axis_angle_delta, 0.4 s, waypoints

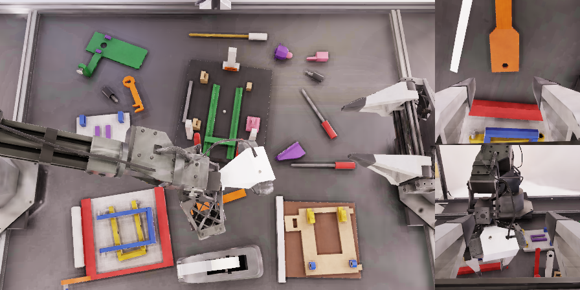R 3 -181 315, 0 100 8, 100 1 -1, 61. L -44 33 76, -1 -1 -100, -96 -29 1, 48. Camera -161 14 798, 30 -2 -96, -1 -100 1

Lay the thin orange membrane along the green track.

right rotation: -0.92 -0.38 0.09 0.1
left position: 0.0 -0.7 0.7; rotation: -0.39 0.09 0.92 0.9; gripper: 4.7
